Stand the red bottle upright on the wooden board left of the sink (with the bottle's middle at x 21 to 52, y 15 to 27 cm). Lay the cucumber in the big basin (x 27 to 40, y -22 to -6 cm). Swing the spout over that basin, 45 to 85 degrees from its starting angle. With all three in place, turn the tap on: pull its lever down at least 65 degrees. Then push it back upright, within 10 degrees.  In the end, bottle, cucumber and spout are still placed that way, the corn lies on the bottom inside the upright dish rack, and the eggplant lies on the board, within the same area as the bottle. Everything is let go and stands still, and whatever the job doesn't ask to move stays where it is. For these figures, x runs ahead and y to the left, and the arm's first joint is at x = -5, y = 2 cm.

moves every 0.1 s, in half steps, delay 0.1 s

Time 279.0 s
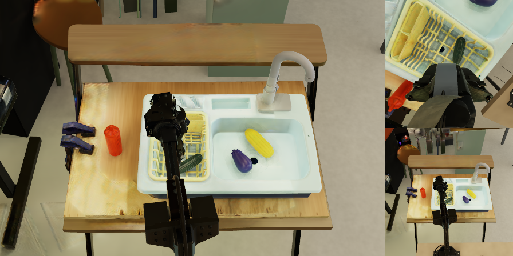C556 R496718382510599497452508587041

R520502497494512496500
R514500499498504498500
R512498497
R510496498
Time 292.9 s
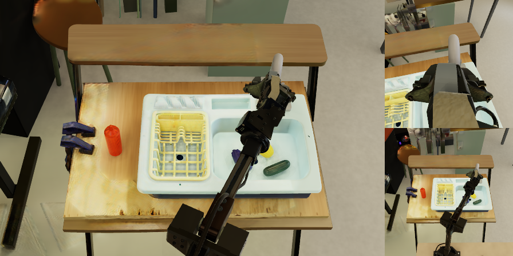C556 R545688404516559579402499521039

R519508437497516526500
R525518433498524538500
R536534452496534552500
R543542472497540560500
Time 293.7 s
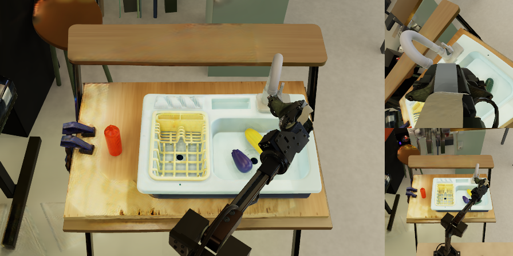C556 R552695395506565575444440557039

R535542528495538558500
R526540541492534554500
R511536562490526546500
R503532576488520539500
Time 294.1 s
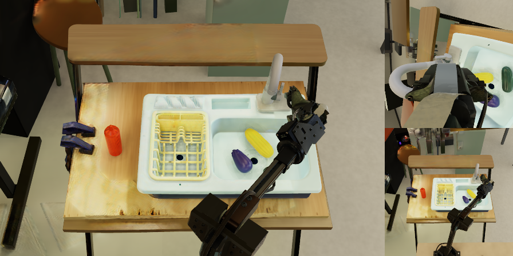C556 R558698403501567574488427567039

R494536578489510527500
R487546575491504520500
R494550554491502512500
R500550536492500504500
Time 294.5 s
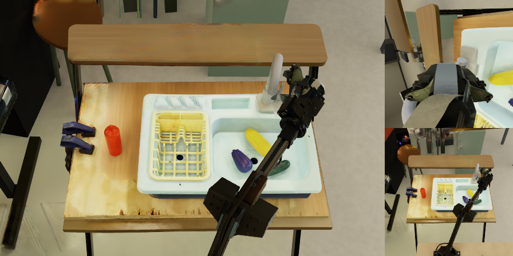C556 R556701418495569572503428569039

R503540520494500502500
R505532512
R504520504
R506516500
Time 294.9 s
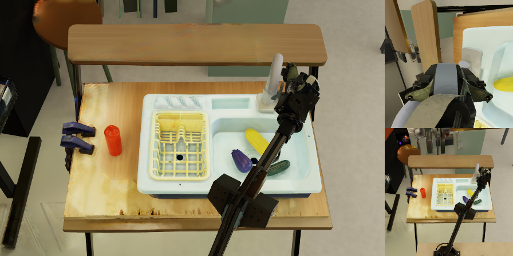C556 R555705422495570571503429570039

R504512498
R506512498
R504514498
R506514498
R506510498
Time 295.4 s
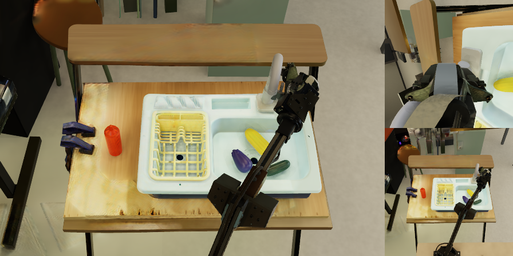C556 R555706422495570571503429570039

R504504498
R504504498
R504504498
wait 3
R500502490498502500500
R499502482494504500500
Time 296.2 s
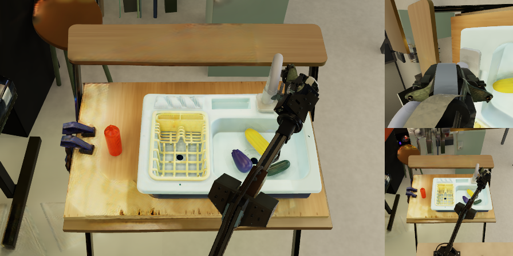C556 R555707421494571570504430571039

R503504470500504500500
R504498462508502500500
R502502460508502500500
R502508462
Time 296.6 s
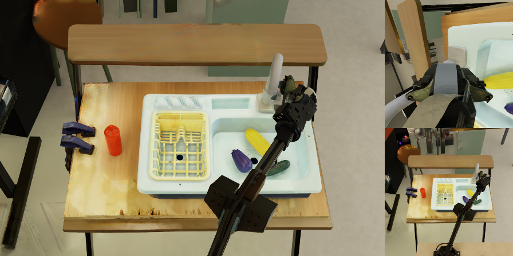C556 R554711415494573568505432573039

R503512468
R505518474
R505516482
R505514488
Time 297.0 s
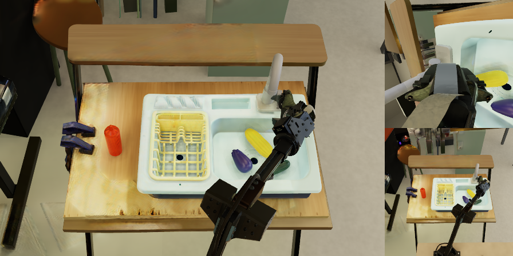C556 R554716410494572569505431573039

R506502494
R506494498
R506496498
R506496498
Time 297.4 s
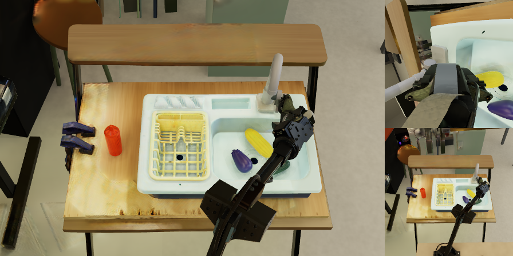C556 R554717409494572569505431572039

R504496500
R506496498
R506496500
R504496500
R502496500
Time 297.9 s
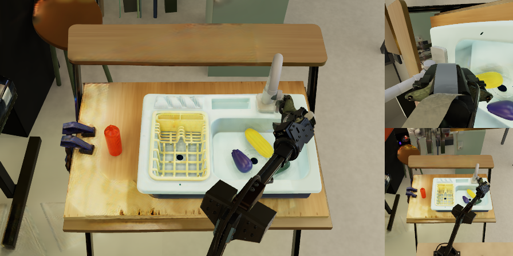C556 R555717409495572570506431572039

hold
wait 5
R492498508504508510500
R485496519507518518500
R487490525513532529500
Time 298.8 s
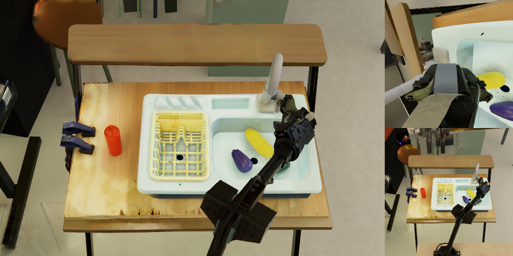C556 R555716410497569572514429569039

R489486529518542537500
R489480527511524526500
R491472524504504510500
R505462520500494500500
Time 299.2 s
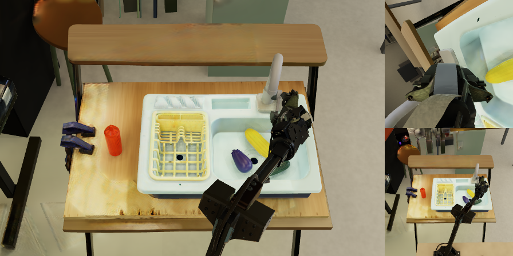C556 R555712414500562579541428556039

R515460517498488494500
R515468521496486490500
R515482525496486490500
R509492524498488492500
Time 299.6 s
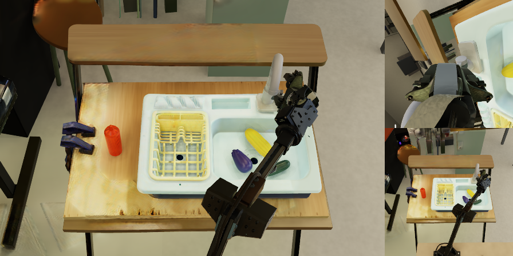C556 R556701420496560580529424559039

R501504520496490494500
R498512510494494498500
R500514504494498500500
R500510502
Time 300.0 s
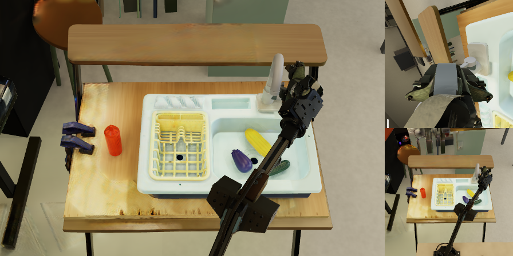C556 R557700422494561579525424560039

R500514502
R502514500
R502512500
R500512502
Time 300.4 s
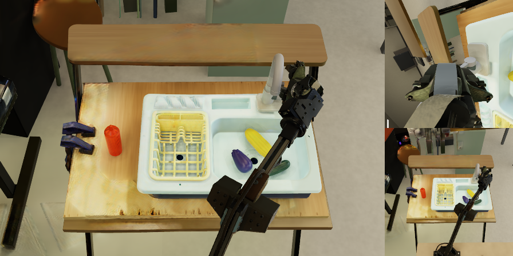C556 R557700422495561579525424560039

R502508500
R500506500
hold
R498496498
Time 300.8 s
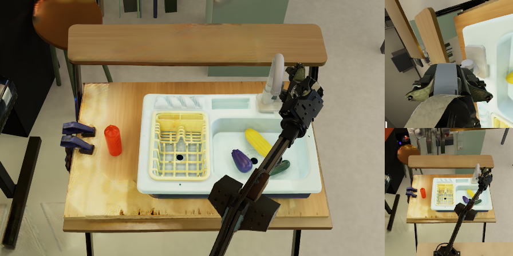C556 R557702422495562578525425561039

R500494500
R500496498
hold
R504494490
R507488482
R513486467496504504500
R518482457492508504500
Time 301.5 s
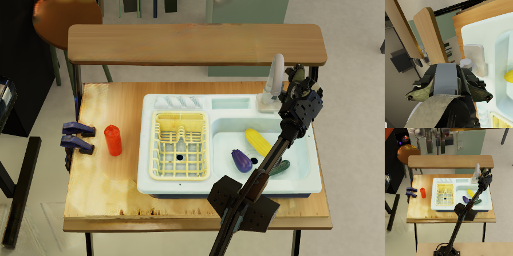C556 R557702420494564577526427563039

R526490445480518511500
R525500437471524515500
R505512444463530520510
R486518453457534526510
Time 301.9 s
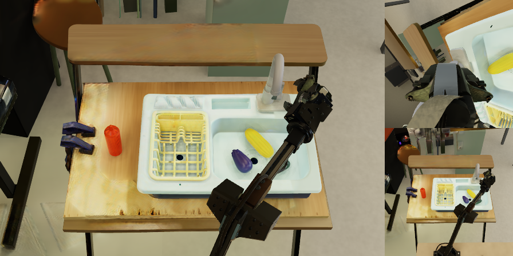C556 R561703408498578563546445570044

R462544456451532532506
R454564456448532536500
R440564467456526534500
R441564473461524530500
